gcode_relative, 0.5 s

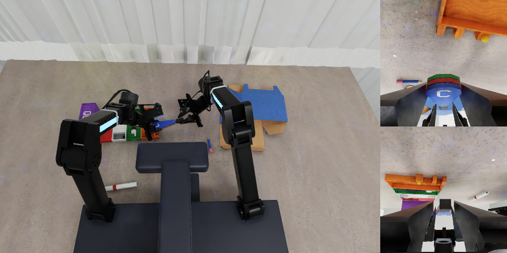R 411 -13 105, -23 73 -65, -96 -29 1, 32. L 381 88 103, 19 -60 -78, 96 28 2, 39. Camera -97 -32 945, 49 -2 -87, -2 -100 1

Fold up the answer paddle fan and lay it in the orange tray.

T1 G91 G1 X-13.3 Y-48.9 Z9.6 A-6.4 B3.0 C-17.3 S34.2
T2 G91 G1 X5.5 Y12.0 Z-10.1 A-0.4 B-0.1 C14.0 S0.5
